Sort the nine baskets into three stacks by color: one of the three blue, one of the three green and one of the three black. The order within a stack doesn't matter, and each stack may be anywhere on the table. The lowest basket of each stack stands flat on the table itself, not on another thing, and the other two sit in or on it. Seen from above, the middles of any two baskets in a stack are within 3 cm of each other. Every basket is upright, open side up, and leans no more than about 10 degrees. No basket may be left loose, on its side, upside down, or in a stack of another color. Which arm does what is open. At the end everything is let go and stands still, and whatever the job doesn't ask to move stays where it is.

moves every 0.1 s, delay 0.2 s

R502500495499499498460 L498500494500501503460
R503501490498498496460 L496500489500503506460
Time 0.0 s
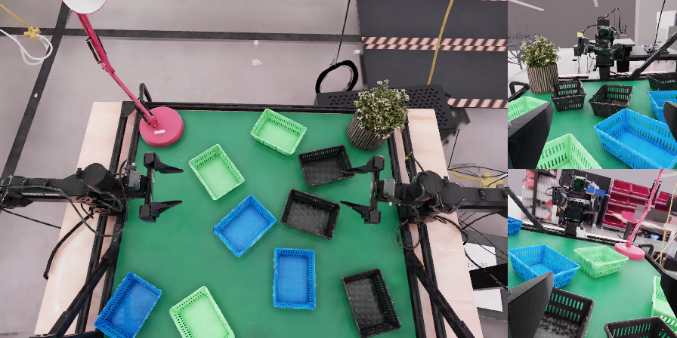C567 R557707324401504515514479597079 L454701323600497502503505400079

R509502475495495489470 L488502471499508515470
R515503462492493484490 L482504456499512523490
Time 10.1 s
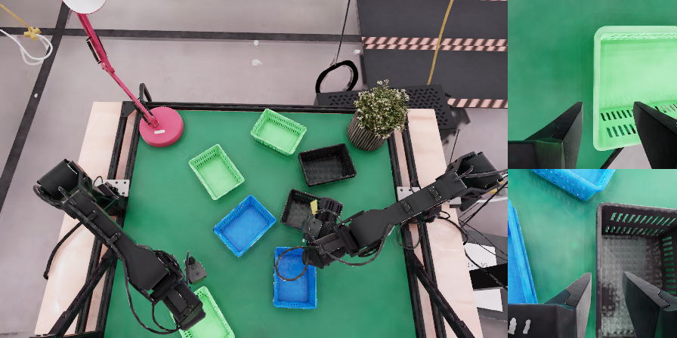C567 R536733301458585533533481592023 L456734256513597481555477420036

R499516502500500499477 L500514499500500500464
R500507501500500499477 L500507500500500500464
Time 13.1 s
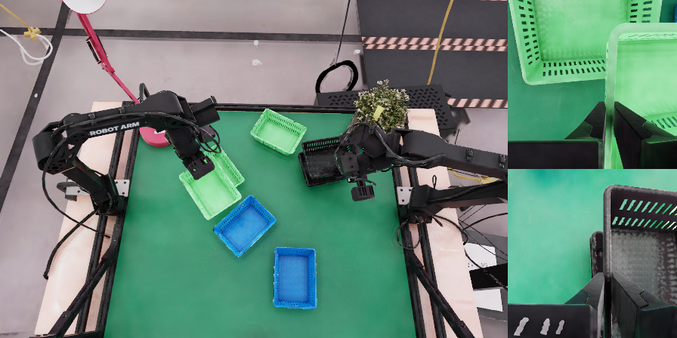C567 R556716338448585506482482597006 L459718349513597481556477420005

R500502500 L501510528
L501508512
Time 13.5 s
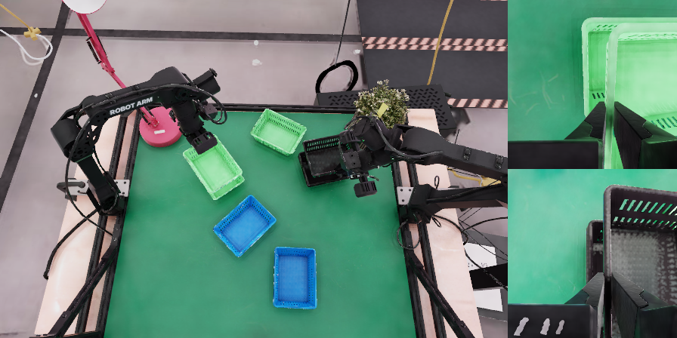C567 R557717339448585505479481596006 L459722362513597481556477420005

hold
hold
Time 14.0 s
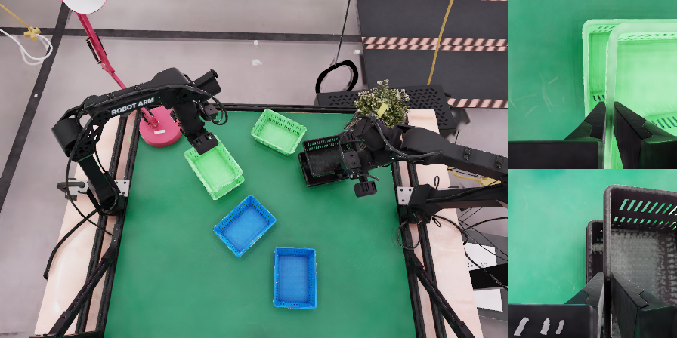C567 R557718339448585505479481596006 L459723362513597481556477420005

R500527499 L502526502
R500527500 L501526501
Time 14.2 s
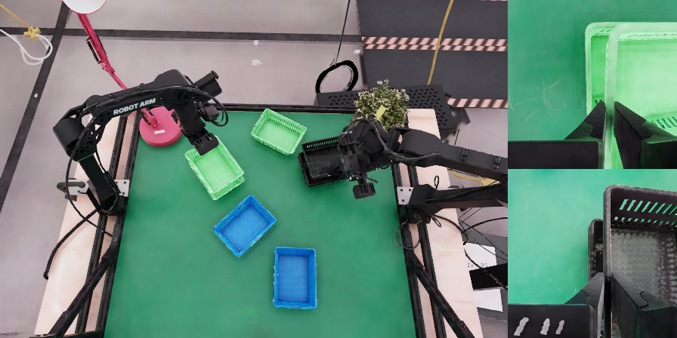C567 R557721339448585505479481596006 L460727363513597481556477420005

R500523500 L500522501
R501515500500500500531 L500513501500501500532
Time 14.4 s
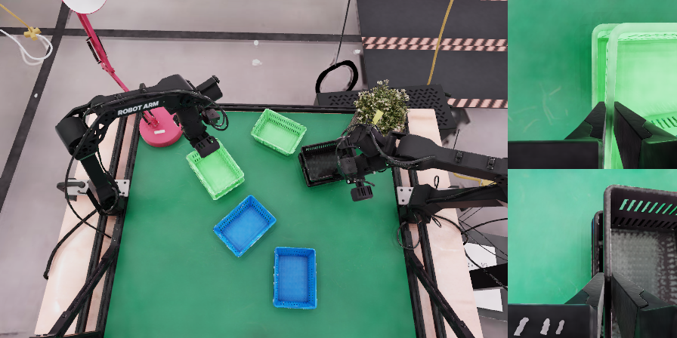C567 R557727339448585505479481596006 L460732363513597481556477420005

R501507500500500500531 L501506500500501500532
R500501500500500500524 L501501500501500500524
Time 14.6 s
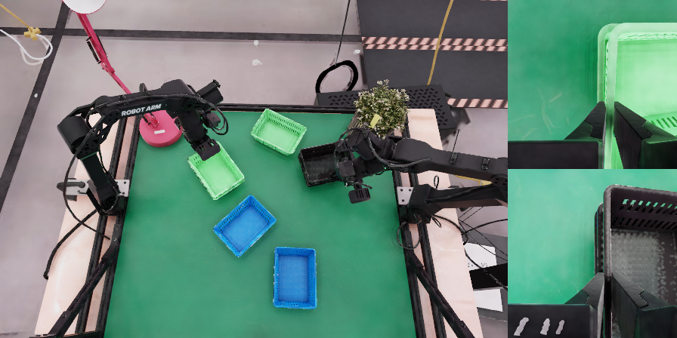C567 R557730339448585505479481596011 L460736363513597481556477420012

R500501500500500500505 L500500500500500500505
hold
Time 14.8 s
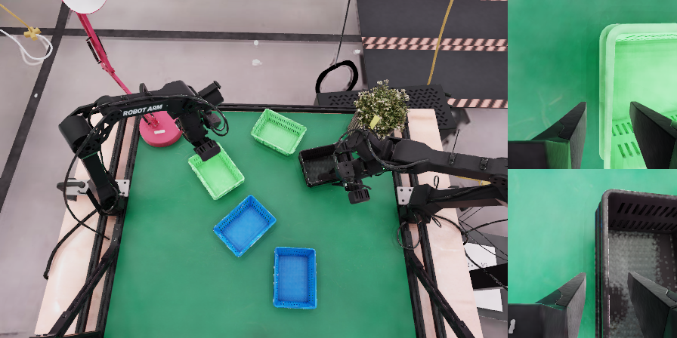C567 R557731339448585505479481596035 L460736363513597481555477420035

hold
hold
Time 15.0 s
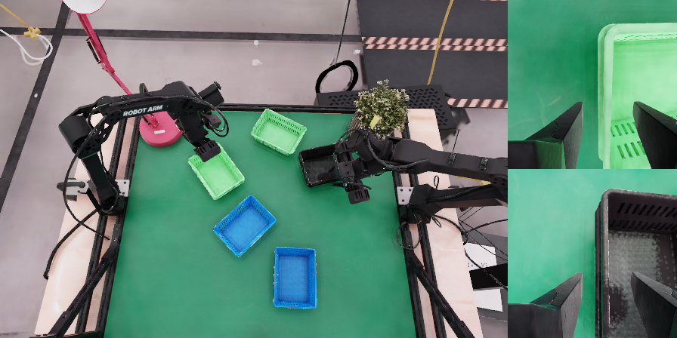C567 R557731339447585506479481596035 L460736363513597481555477420035

hold
hold
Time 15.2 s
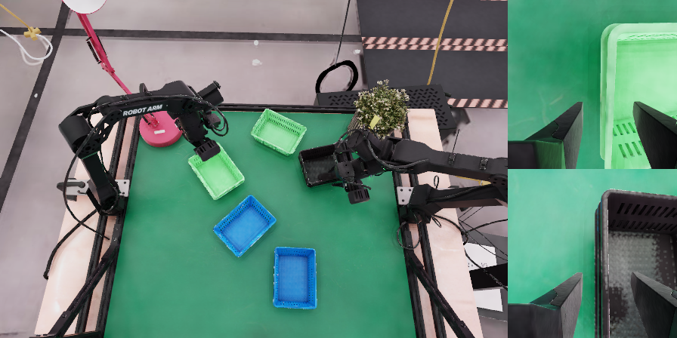C567 R557731339448585505479481596035 L460736363513597481555477420035

hold
R500494500 L500495500
R500488500 L500490500
R483485487500495500500 L511482507503496497500
R466486472500491500500 L522475515506492495500
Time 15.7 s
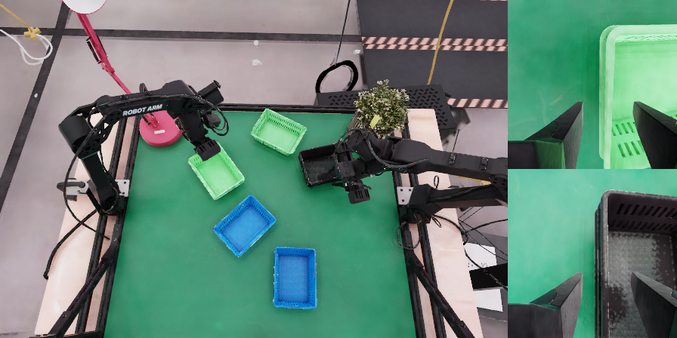C567 R557729339448585505479481596035 L460734363513597481555477420035

R454490464500488500500 L532480524508488493500
R452496462500487500500 L538488528509486491500
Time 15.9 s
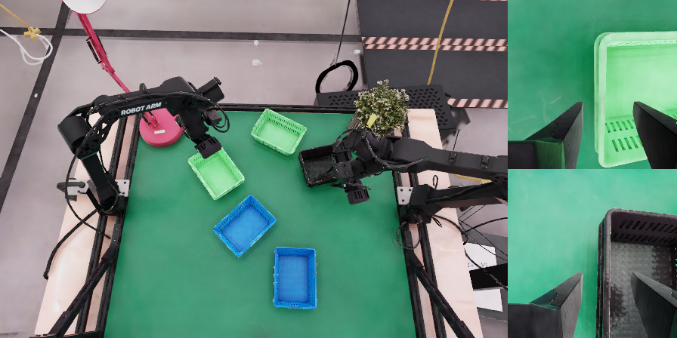C567 R550726333447585502472481594035 L464729366517597485558478422035

R451498461500486500500 L541495530510485490500
R451499461500487500500 L541496531511484490500
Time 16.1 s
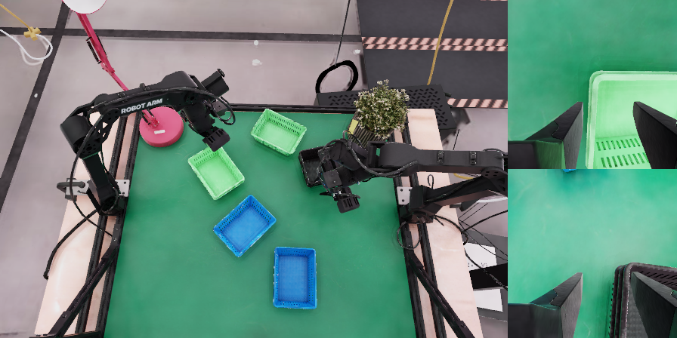C567 R538725324448585496461481590035 L474726373526597495566479428035

R450498461500487500500 L541498530510484491500
R450498460501487501500 L541497531510484491500
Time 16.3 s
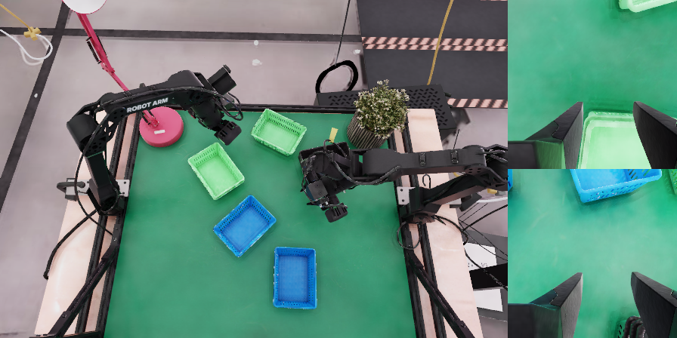C567 R530725318448585492455481587035 L480726377531595503570480432035

R450499461501487501500 L541500530510485491500
R451501461500486500500 L541502530510485491500
